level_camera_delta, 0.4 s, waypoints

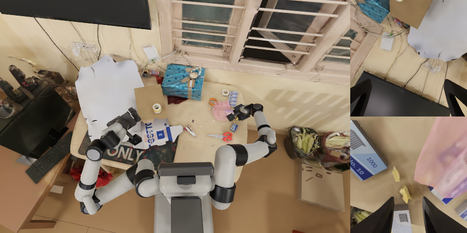R 402 1231 647, -5 99 11, -46 -12 88, 35. L -238 798 430, -3 63 77, -84 40 -36, 89. Camera 1267, -2 88 47, 100 2 0

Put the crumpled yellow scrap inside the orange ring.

R500527500491501495501
